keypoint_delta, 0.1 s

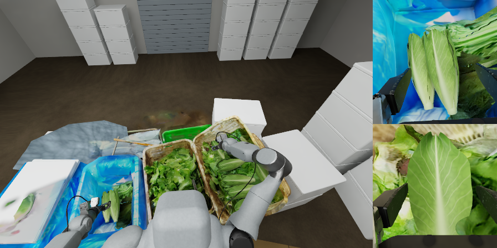R 239 1100 751, -8 86 51, 95 -9 30, 88. L -580 1140 330, -12 82 56, 98 0 22, 79. Camera 1616, -1 73 68, 100 2 0

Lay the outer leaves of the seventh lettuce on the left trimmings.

R500500500504500502495501498 L500500500505500501496500499
